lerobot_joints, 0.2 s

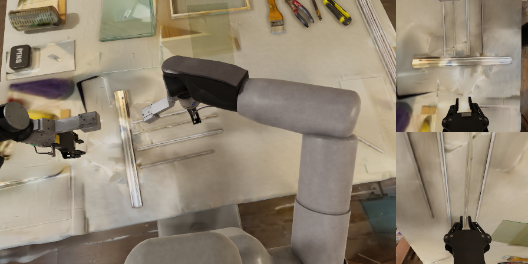R joints 118 9 -128 -81 51 49 64, 435 -58 36, 0 -15 -99, 100 7 -1, 15. L joints -135 69 136 -102 -27 28 -80, 384 318 73, 1 -13 -99, -100 -6 0, 30. Camera 154 -23 796, 29 -4 -96, -16 -99 -1
{"right_j1.pos": 118.2, "right_j2.pos": 9.4, "right_j3.pos": -127.6, "right_j4.pos": -80.8, "right_j5.pos": 51.3, "right_j6.pos": 48.6, "right_j7.pos": 64.2, "right_grip.pos": 22, "left_j1.pos": -135.2, "left_j2.pos": 68.8, "left_j3.pos": 135.9, "left_j4.pos": -102.4, "left_j5.pos": -26.6, "left_j6.pos": 28.2, "left_j7.pos": -79.5, "left_grip.pos": 43}

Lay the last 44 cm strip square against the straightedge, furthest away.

{"right_j1.pos": 119.1, "right_j2.pos": 9.5, "right_j3.pos": -127.6, "right_j4.pos": -80.8, "right_j5.pos": 51.3, "right_j6.pos": 48.5, "right_j7.pos": 64.7, "right_grip.pos": 22, "left_j1.pos": -135.2, "left_j2.pos": 68.8, "left_j3.pos": 135.9, "left_j4.pos": -102.4, "left_j5.pos": -26.6, "left_j6.pos": 28.2, "left_j7.pos": -79.5, "left_grip.pos": 44}
